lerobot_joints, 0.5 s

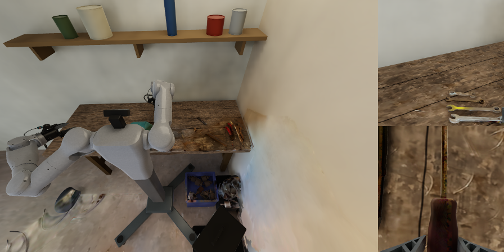R joints -158 90 112 -57 86 9 55, 525 -36 91, 0 21 -98, 100 6 1, 19. L joints 156 -46 -160 -91 -59 4 -72, 248 505 215, 84 -47 -26, -48 -88 3, 83. Camera -399 -332 942, 65 0 -76, -1 -100 -2
{"right_j1.pos": -157.5, "right_j2.pos": 90.0, "right_j3.pos": 111.9, "right_j4.pos": -57.0, "right_j5.pos": 86.3, "right_j6.pos": 9.1, "right_j7.pos": 55.3, "right_grip.pos": 23, "left_j1.pos": 155.8, "left_j2.pos": -46.4, "left_j3.pos": -160.2, "left_j4.pos": -90.7, "left_j5.pos": -59.2, "left_j6.pos": 3.8, "left_j7.pos": -72.2, "left_grip.pos": 100}

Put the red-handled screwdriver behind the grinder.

{"right_j1.pos": -168.0, "right_j2.pos": 93.4, "right_j3.pos": 111.9, "right_j4.pos": -50.2, "right_j5.pos": 87.1, "right_j6.pos": 10.4, "right_j7.pos": 51.1, "right_grip.pos": 0, "left_j1.pos": 155.8, "left_j2.pos": -46.4, "left_j3.pos": -160.2, "left_j4.pos": -90.7, "left_j5.pos": -59.2, "left_j6.pos": 3.8, "left_j7.pos": -72.2, "left_grip.pos": 100}
